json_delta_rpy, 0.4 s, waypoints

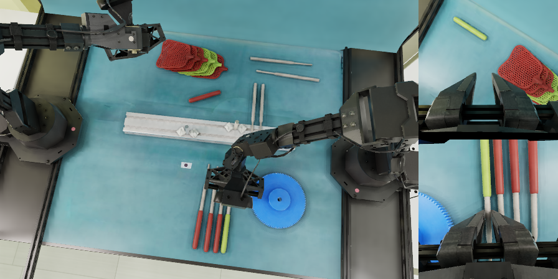R -149 -87 17, -56 3 -83, 6 100 0, 8. L 237 219 141, 48 24 -85, 50 -87 3, 21. Camera -239 -27 897, 29 2 -96, 11 -99 1

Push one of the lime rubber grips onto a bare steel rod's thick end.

{"right": {"position": {"x": -3.7, "y": -2.4, "z": 2.7}, "rotation": {"roll": -0.2, "pitch": 0.5, "yaw": 0.4}, "grip": 0.00}, "left": {"position": {"x": 59.3, "y": 44.4, "z": -21.2}, "rotation": {"roll": 0.0, "pitch": 0.3, "yaw": 28.3}, "grip": 0.32}}
